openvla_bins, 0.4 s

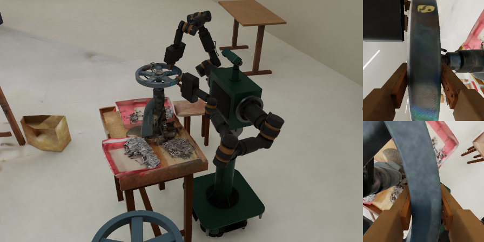R -63 -322 1923, -23 72 66, 57 -46 69, 20. L -20 -225 1779, -63 -45 64, -3 83 56, 28. Camera 1243, 0 -83 -56

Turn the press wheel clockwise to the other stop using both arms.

135 131 124 128 142 138 72 123 132 122 127 137 134 87
